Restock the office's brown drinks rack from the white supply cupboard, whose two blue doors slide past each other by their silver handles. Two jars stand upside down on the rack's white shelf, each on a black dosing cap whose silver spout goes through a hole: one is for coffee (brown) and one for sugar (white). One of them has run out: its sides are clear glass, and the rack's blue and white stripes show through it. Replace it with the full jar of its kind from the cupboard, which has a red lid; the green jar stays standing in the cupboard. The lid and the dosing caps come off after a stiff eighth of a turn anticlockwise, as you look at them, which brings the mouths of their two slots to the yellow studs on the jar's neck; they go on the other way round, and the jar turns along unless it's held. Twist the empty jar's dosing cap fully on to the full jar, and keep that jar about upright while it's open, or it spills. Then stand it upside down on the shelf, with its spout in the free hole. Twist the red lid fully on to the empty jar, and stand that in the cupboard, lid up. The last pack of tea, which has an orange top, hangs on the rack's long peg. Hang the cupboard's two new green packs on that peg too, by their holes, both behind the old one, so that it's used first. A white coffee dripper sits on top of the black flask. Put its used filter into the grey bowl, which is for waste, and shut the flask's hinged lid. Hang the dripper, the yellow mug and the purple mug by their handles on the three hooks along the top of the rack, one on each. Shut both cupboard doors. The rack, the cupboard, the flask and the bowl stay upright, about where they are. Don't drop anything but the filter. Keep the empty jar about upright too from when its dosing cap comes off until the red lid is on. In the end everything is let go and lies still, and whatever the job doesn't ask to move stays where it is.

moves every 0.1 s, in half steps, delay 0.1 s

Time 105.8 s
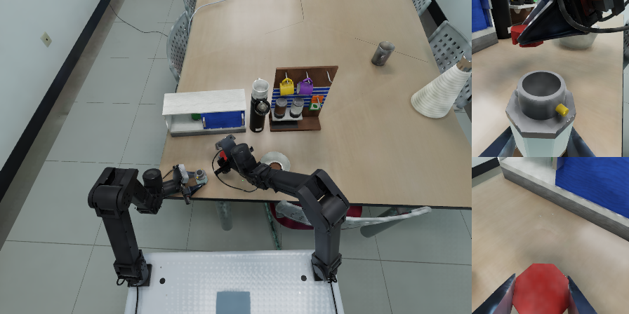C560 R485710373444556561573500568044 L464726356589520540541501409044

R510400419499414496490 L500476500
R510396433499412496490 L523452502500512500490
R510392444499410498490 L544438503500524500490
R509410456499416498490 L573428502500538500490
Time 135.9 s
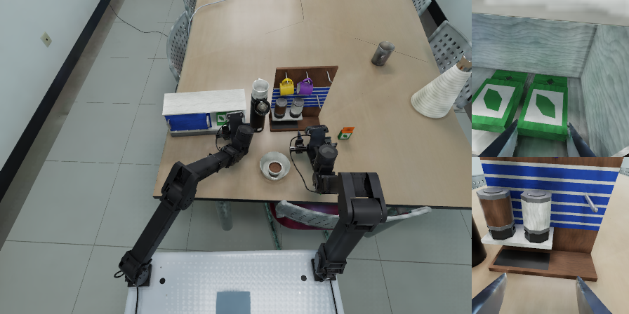C560 R566703395492518598600499508062 L495718420486531594599499515044

L500500500500500500486
L500500500500500500486
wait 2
L501492496
L500486492
L503486454
L506484420
L509482400
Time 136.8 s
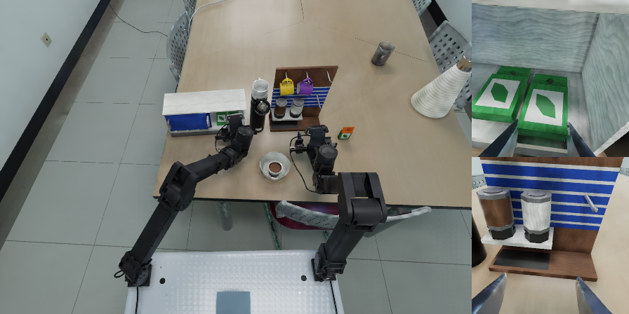C560 R567703395492518598600499508062 L495718413486532594599501514044

L509478400
L504478402505498497490
L500478403505500497490
L498490389505510497490
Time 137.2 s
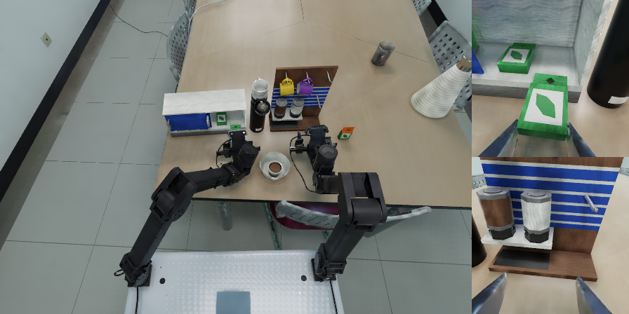C560 R567703395492518598600499508062 L497716393488533594599502512044

L498500379505520495490
L500506374505526495490
L505506375505530495490
L505510385505528495490
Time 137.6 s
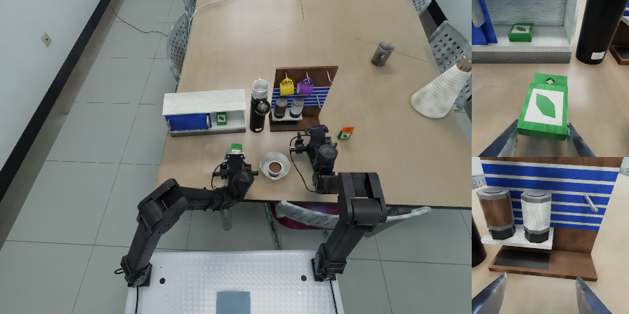C560 R567703395492518598600499508062 L496719368503533594600502496044

L504516396505524497490
L503530439505514497490
L500540477503506497490
L496532501
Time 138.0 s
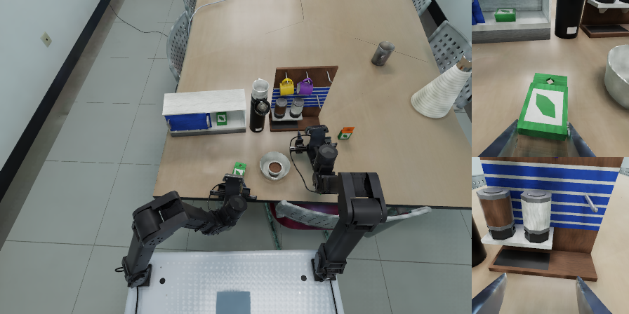C560 R567703395492518598600499508062 L498725354515531594599500485044

L496520501
L499504502
hold
hold
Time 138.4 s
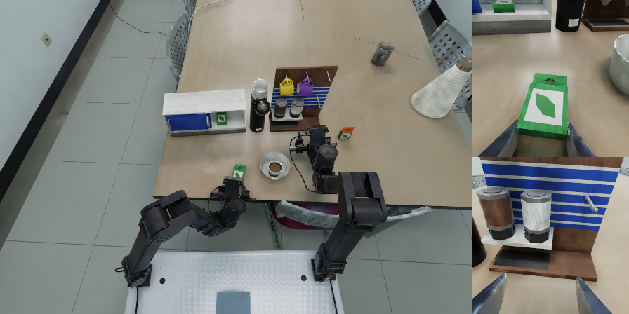C560 R567703395492518598600499508062 L497728355515531594599500485044

hold
hold
hold
hold
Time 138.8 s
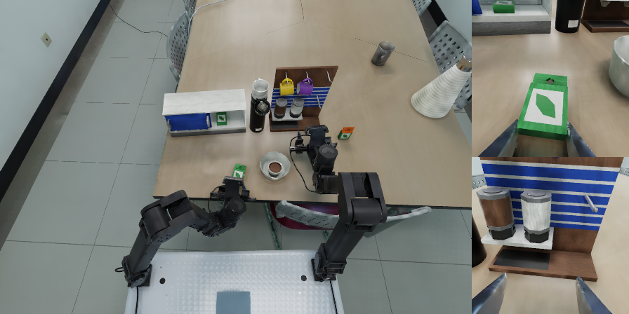C560 R567703395492518598600499508062 L497728355515531594599500485044

hold
hold
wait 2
L498500501500500500515
L498500501500500500515
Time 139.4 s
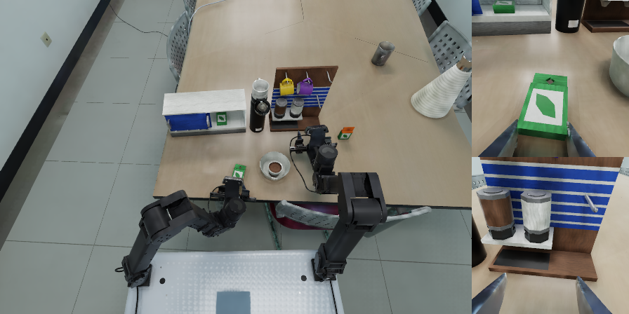C560 R567703395492518598600499508062 L497728355515531594599500485046

L500500500500500500511
hold
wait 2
L499484488
L496468478
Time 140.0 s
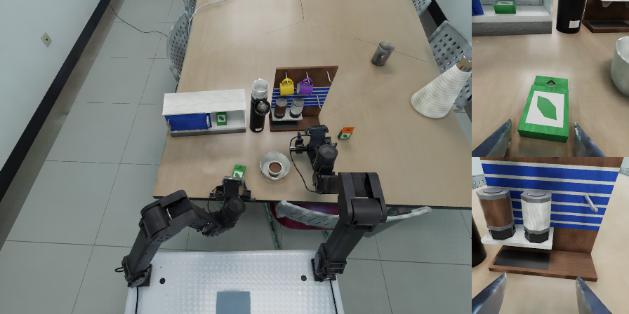C560 R567703395492518598600499508062 L497728354515531594599500485057

R479502489486504502500 L473450461502498499500
R457504478474506503500 L451444453502496499500
R420510461452510506500 L415454460502492499500
R398522448436512506500 L394464472502492499500
